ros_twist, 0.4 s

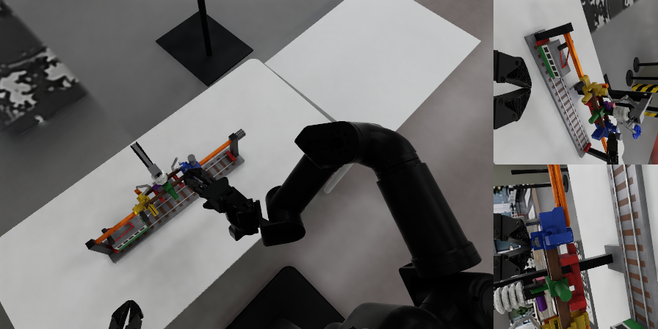R 593 -95 214, 90 6 -43, 4 98 21, 0. L 407 226 270, 66 -48 -57, -59 -81 0, 0. Camera 242 6 1053, 28 -27 -92, -69 -72 0

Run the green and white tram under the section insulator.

right_twist: {linear: {x: -0.035, y: 0.004, z: 0.010}, angular: {x: 0.00, y: 0.00, z: 0.00}}
right_gripper: {position: 0.000}
left_twist: {linear: {x: 0.000, y: 0.000, z: 0.000}, angular: {x: 0.00, y: 0.00, z: 0.00}}
left_gripper: {position: 0.000}
